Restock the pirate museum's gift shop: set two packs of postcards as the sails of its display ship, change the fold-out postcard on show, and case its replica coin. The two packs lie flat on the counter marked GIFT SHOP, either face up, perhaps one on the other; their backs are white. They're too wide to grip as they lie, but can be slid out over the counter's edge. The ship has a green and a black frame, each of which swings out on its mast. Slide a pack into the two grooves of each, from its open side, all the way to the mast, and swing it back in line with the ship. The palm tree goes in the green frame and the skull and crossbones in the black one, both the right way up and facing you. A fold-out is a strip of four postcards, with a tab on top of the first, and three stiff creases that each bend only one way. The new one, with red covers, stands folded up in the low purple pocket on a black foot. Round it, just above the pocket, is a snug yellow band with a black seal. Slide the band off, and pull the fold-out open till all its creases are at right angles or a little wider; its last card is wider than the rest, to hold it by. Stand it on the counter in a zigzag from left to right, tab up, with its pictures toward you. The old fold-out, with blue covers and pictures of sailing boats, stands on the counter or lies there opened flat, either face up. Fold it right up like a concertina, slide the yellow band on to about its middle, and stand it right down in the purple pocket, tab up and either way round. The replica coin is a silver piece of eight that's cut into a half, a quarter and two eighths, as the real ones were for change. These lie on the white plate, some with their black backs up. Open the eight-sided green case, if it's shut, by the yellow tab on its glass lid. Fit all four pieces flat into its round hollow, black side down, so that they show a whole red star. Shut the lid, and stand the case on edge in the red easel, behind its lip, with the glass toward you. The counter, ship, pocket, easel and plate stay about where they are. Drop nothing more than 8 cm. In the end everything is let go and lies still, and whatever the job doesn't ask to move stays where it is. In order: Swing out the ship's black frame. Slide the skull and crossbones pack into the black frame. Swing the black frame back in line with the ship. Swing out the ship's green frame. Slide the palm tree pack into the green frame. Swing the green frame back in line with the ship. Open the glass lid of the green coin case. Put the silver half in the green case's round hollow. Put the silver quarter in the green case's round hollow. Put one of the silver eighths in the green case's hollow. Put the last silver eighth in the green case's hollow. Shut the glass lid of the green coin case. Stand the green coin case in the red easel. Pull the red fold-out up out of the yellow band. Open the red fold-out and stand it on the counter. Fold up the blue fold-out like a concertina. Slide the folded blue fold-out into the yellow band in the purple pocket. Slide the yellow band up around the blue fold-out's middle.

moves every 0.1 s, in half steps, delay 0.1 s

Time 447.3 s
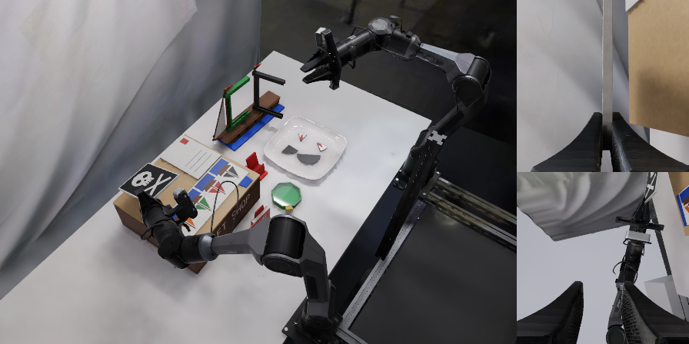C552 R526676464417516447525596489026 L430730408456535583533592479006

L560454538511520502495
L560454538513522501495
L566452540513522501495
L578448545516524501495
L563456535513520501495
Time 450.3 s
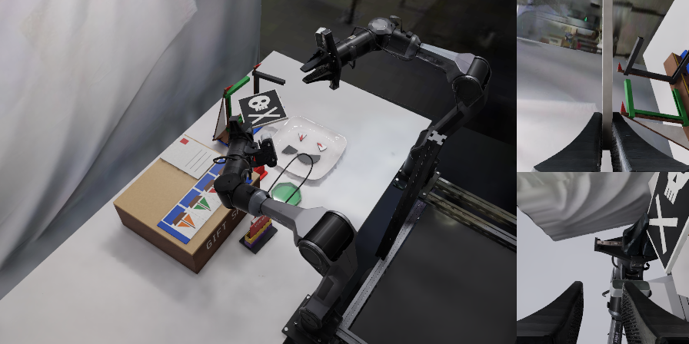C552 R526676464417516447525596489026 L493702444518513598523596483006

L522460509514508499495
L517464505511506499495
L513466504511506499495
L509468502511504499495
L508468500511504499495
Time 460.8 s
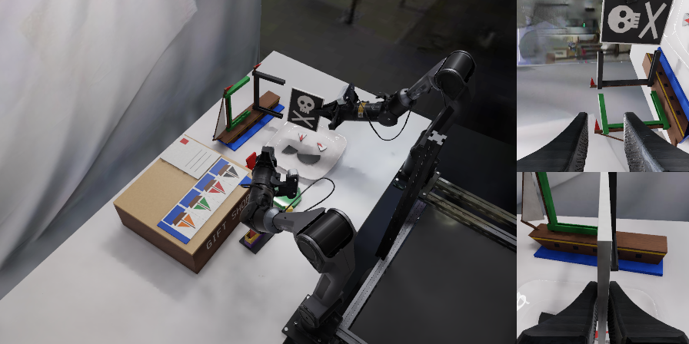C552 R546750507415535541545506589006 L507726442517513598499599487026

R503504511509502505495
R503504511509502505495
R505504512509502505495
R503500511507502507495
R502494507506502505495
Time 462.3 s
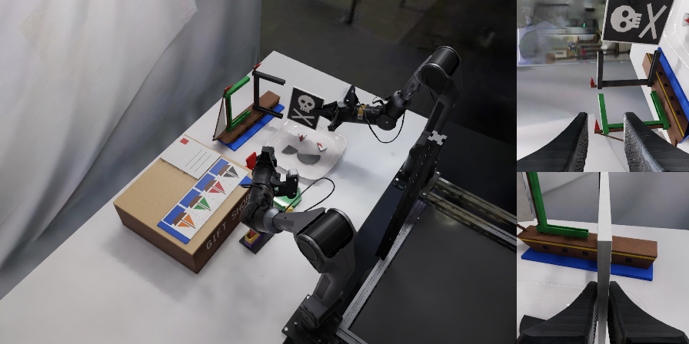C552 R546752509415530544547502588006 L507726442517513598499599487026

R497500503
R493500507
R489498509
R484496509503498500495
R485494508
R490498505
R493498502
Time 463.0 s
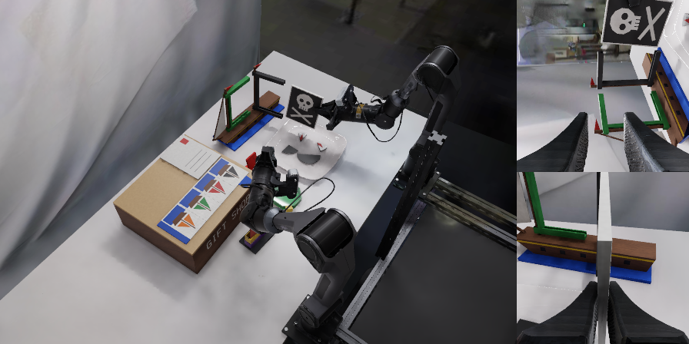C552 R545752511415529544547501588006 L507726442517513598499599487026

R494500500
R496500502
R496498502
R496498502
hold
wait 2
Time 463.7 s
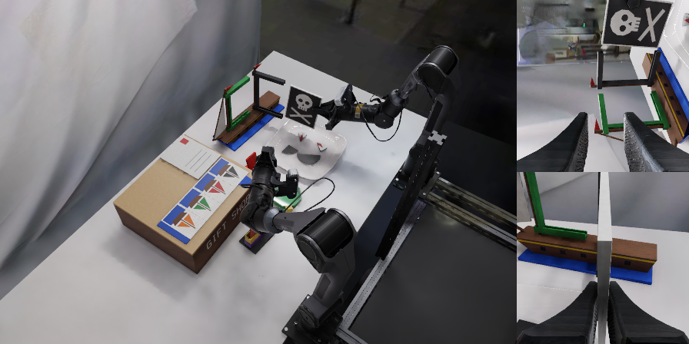C552 R545752511415530544546501589006 L507726442517513598499599487026

hold
R494498497
R490498496
R490498499
R492500503
R492502506
R492502506
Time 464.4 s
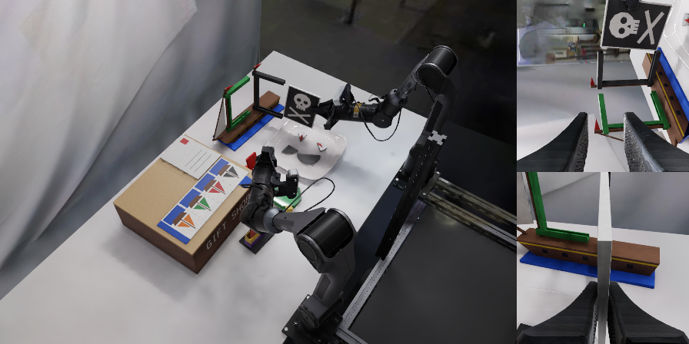C552 R543752511415529543545500589006 L507726442517513598499599487026

R490502505
R490504505
R492504503
R493504505
R495506503
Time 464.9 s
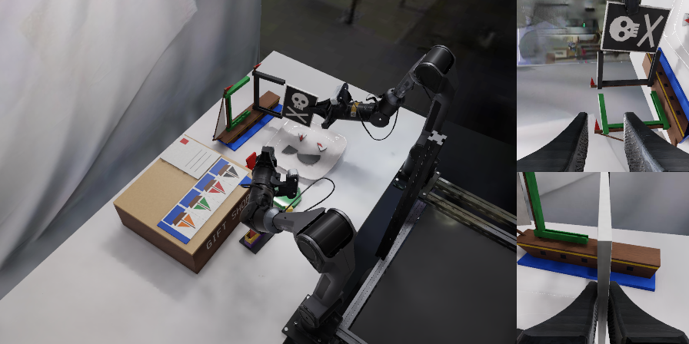C552 R541752512415530543546500589006 L507726442517513598499599487026

R495510503
R495508503
R497506503
R499506501
R500506500
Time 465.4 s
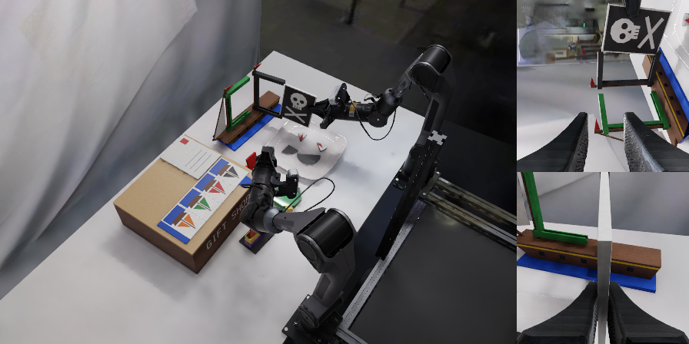C552 R540753513415529543546500589006 L507726442517513598499599487026

R499504499497502497495
R497502500
R496500502495502493495
R496498502495502493495
R499498501495502490495
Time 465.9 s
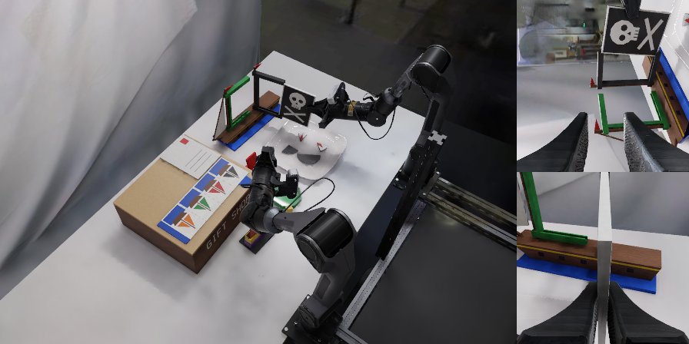C552 R539753513415530544546500589006 L507726442517513598499599487026

R499498501494502492495
R499498501494502492495
R499498501494500492495
R497498500495500493495
R500498500495500493495
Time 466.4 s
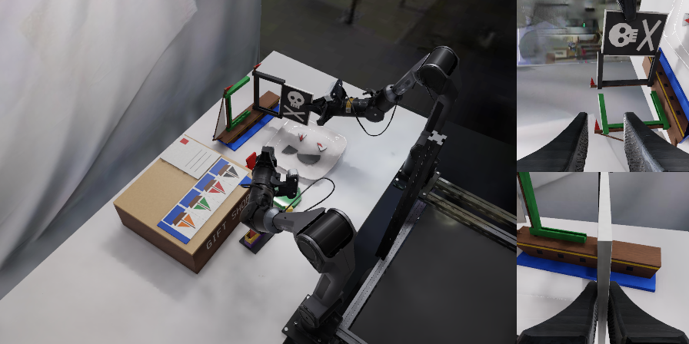C552 R538751514417535543546500589006 L507726442517513598499599487026

R501500499497500495495
hold
R503502497
R503502497
R503502497
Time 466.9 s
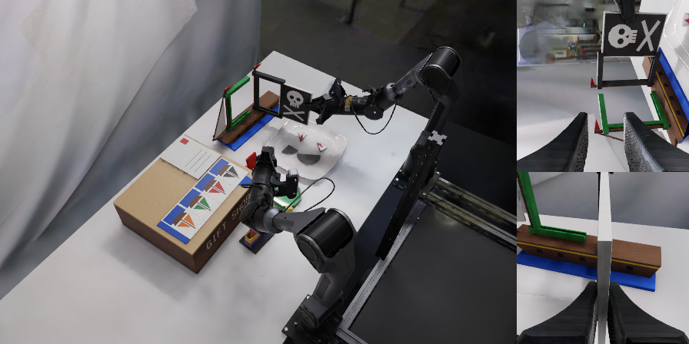C552 R538751514418537543546500589006 L507726442517513598499599487026

R503504497
R503504497
R501502499
R501502499
R501504499
hold
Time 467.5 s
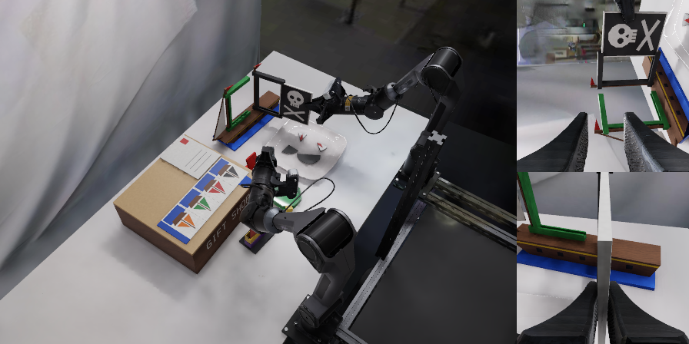C552 R538751514418538543547500589006 L507726442517513598499599487026

hold
R486502504
R471500509
R460500518
R454500521
R455498524
R455498524
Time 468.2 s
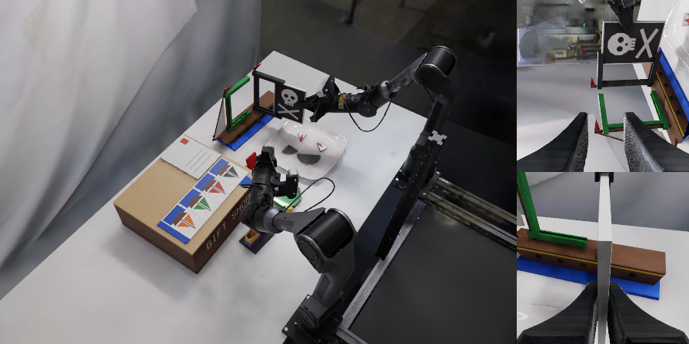C552 R532751516418538542546501589006 L507726442517513598499599487026

R456500525
R455498524
R456498525
R457498524
R466498520
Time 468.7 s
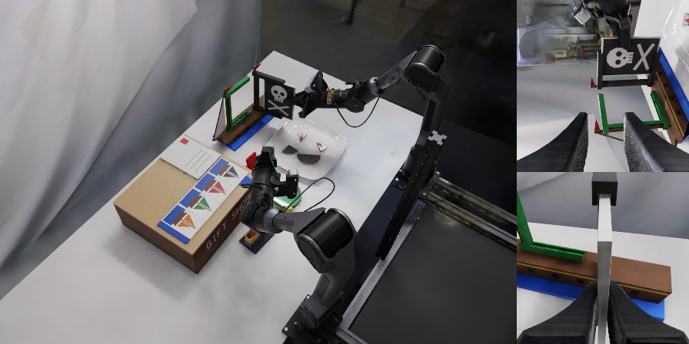C552 R524751521418539542546501589006 L507726442517513598499599487026

R471498517
R478498513
R482498511
R488498508
R492498506
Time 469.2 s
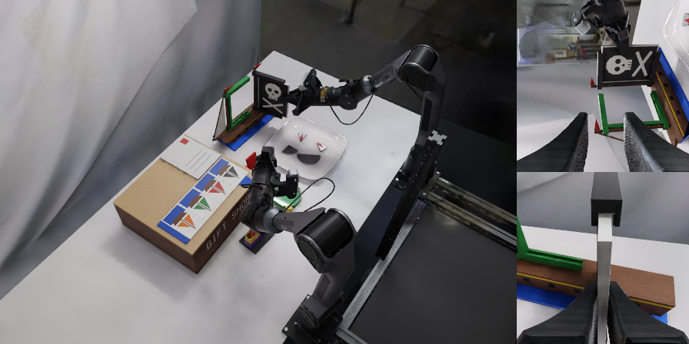C552 R520751523418539542546500589006 L507726442517513598499599487026

R492498506499502501509
R492498506
R492500506
R492498506
R493498505
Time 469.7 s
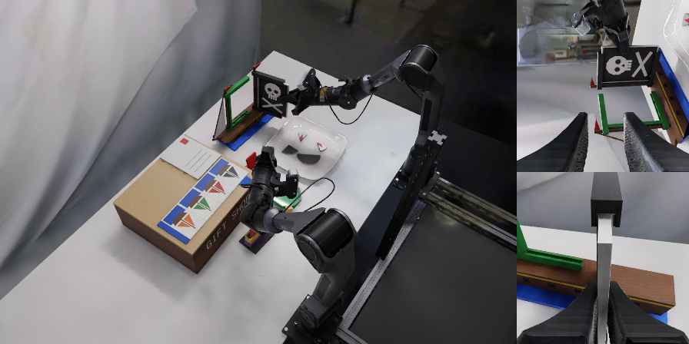C552 R519751523419540542546500589006 L507726442517513598499599487026

R497498506500502500514
R500498506500502500513
R521502492500500500506
R543506479
R551506473
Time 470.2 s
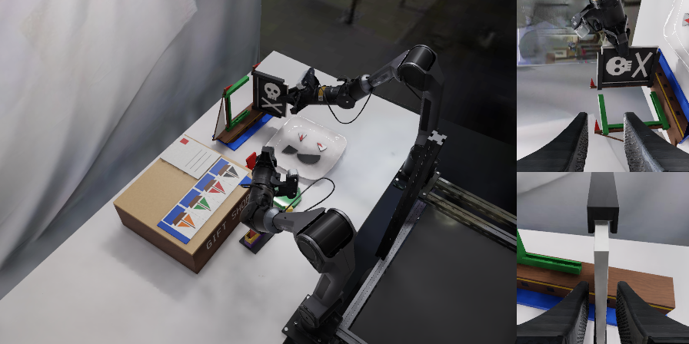C552 R519751524419539543547501588018 L507726442517513598499599487026

R549498472
R523492462501494501500
R499492451501488501500
R490492457501494501500
R495494466501502501500
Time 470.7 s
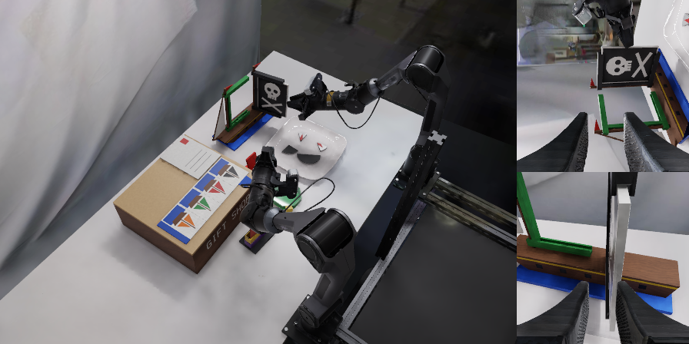C552 R523751517418540540544501590018 L507726442517513598499599487026

R503496479
R508496485
R495496490
R483496492
R465494503503504500490
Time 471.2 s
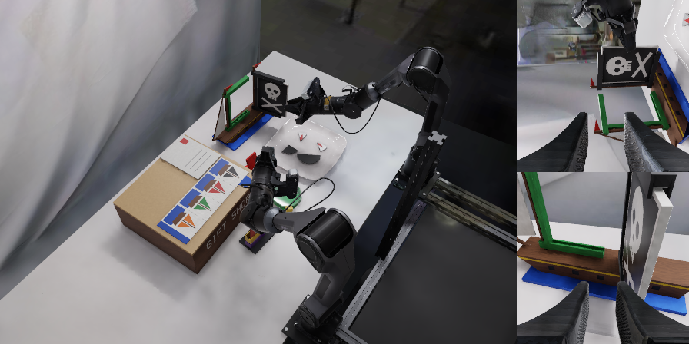C552 R521751513418539541546502589018 L507726442517513598499599487026

R451498515501508499490
R451504531500512497487
R456506541500516497492
R484508548500514497500
R511506548500512497500
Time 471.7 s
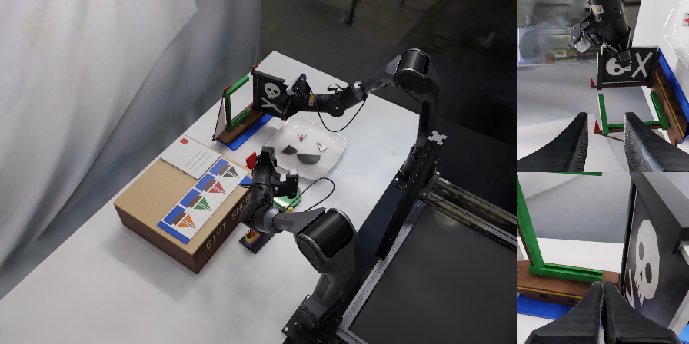C552 R511750518421538548552502585000 L507726442517513598499599487026

R528506549501508496500
R536506556501506496500
R533504553
R531504552
R524504551499502499500
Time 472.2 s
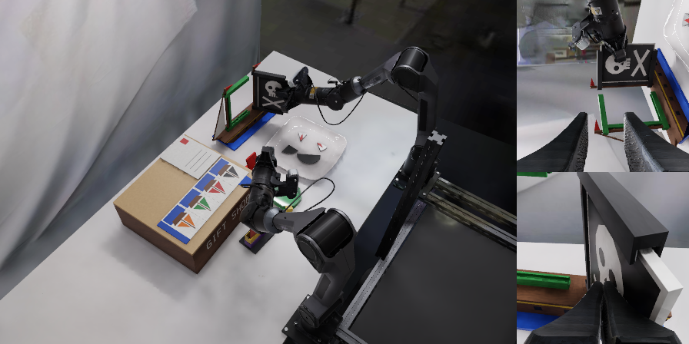C552 R514750528424538552556501583000 L507726442517513598499599487026

R518504551499504499500
R509504553499506499500
R502504555500508497500
R492502554500508497500
R486502552500508497500
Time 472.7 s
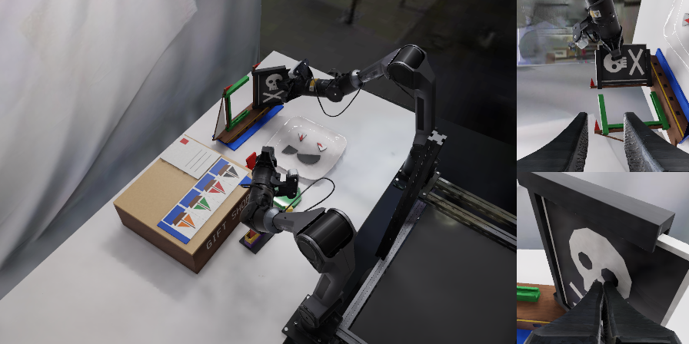C552 R515750539425538554559501581000 L507726442517513598499599487026

R483502549501508499500
R481502548501508499500
R485502540501508499500
R490502532500506497500
R500502518
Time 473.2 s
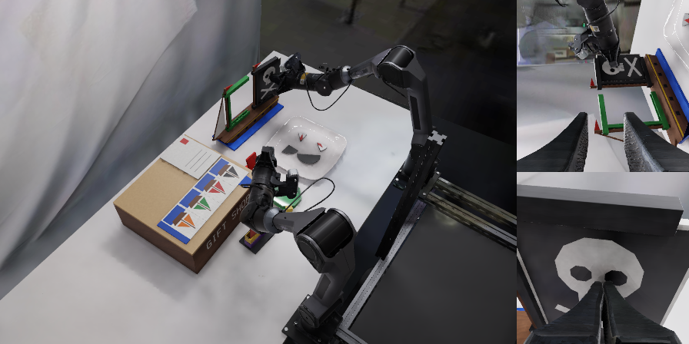C552 R509750548428538557563501578000 L507726442517513598499599487026

R505502510
R511502502
R514502496
R523502489
R530504484
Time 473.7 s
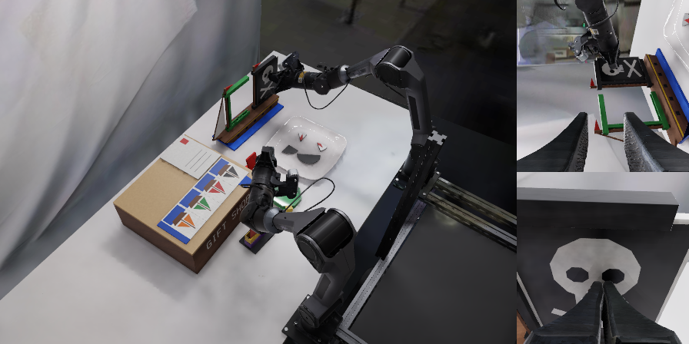C552 R509751549429539558563501577000 L507726442517513598499599487026

R530498481
R525490484
R523486486
R522486487
R520488486
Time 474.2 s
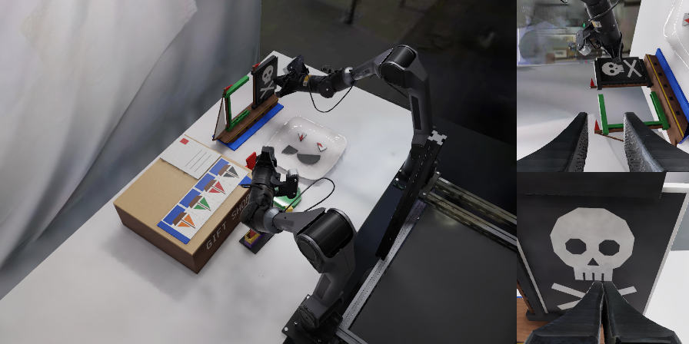C552 R513752546429540558564501577000 L507726442517513598499599487026

R520490486
R518490489
R512490492
R508490494
R507490495
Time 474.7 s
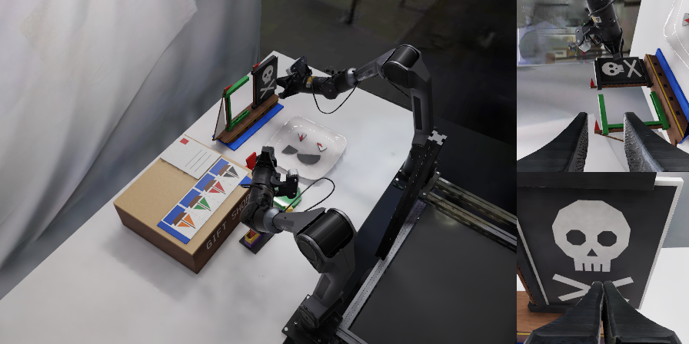C552 R515752545429540558564501577000 L507726442517513598499599487026

R507490495
R507490495
R505492497
R504494498
hold
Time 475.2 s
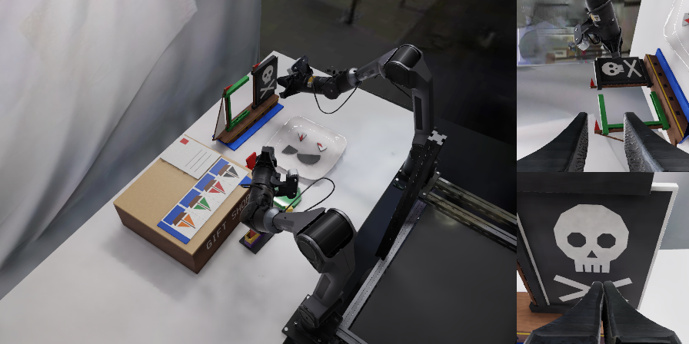C552 R516751544429539559564501577000 L507726442517513598499599487026

hold
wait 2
R488476487496496499500 L495504506496494496500
R477452472492490500500 L487508512491486489500
R467436462487486499500 L481512518486480485500
R471450469490490499500 L482506514491484489500
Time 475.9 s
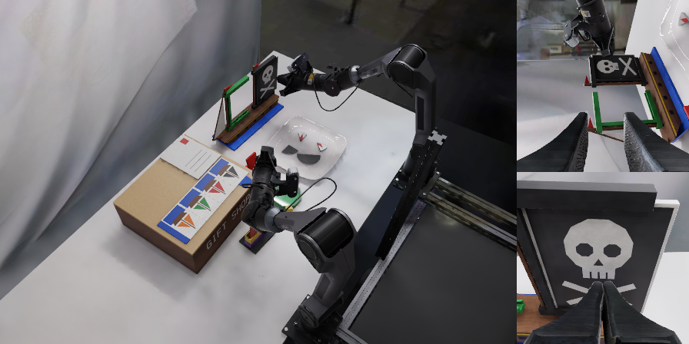C552 R515746542428540556562503578000 L507728443514516598503599483026

R473452468491492495500 L480500514491482489500
R473448465490492491500 L477494514492480488500
R468436461488492489500 L473494516491478486500
R477450472491494492500 L478490513495482490500
R473456468492496488500 L475490513495482490500
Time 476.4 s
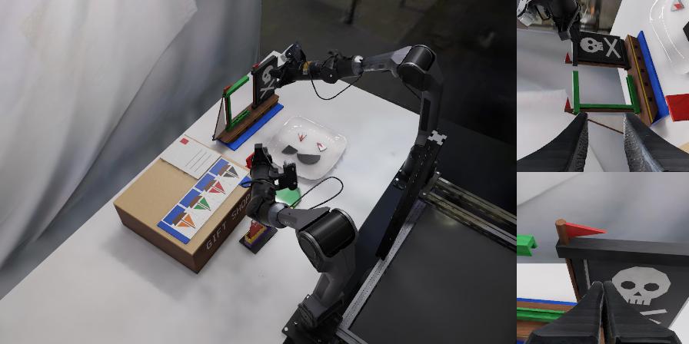C552 R508734535425546549557505582000 L503731446504524597516596475026

R464458462489494482500 L474490514494480489500
R456450456488496481500 L468490517494476486500
R467466465492496485500 L475488513497482489500
R456486480488498481500 L474488511497482489500
R439500491489500474500 L471490514496478486500
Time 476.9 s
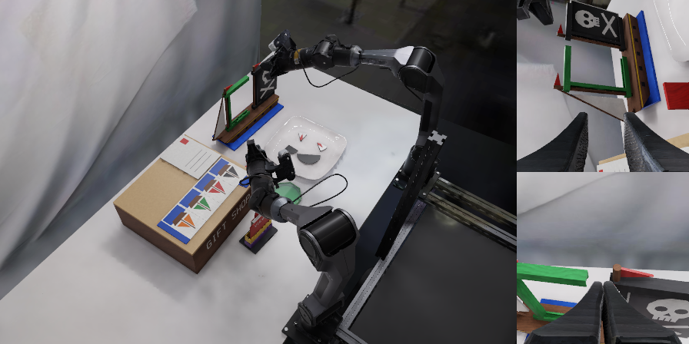C552 R500722528427553543554505584000 L498732449493530595528592473026

R427500494487500470500 L467492519495476485500
R428518500486500471500 L464494519495472482500
R431540511487500472500 L461496519493472481500
R436554515489500477500 L463498518495474482500
R457576512487498475500 L459498519495470479500
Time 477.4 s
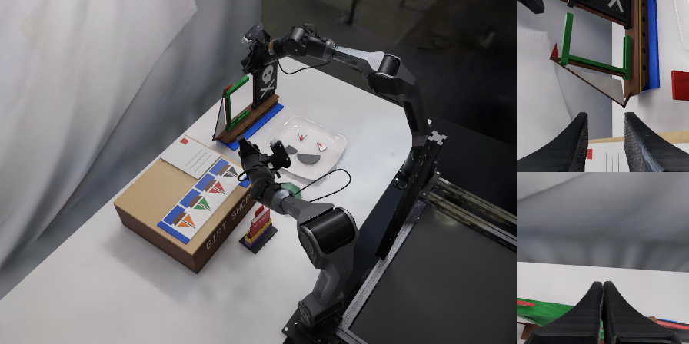C552 R485721530437566540554501584000 L491732452481536591543587475026

R475588504486498474500 L455498524494466473500
R510570482489498479500 L452498527494462471500
R541546467491498486500 L450498525495460469500
R550520453494498495500 L450496525497460473500
R549504448 L450496525499460475500
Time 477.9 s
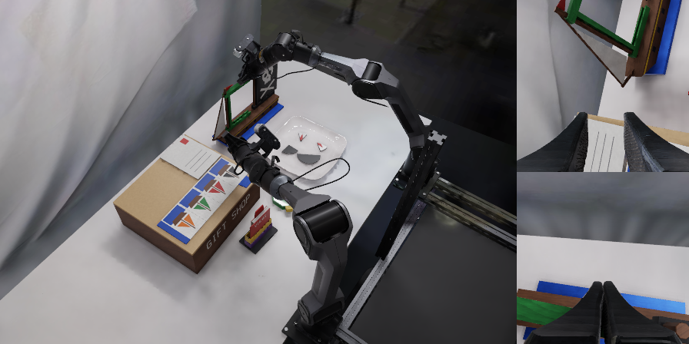C552 R485734529446577535554499584000 L482733457467545583564575485026

R543508437 L448494526500458476500
R539510433 L448492526503456476500
R527510428 L449492524506456476500
R520512424 L450492523506458476500
R510512429 L452492521506460478505
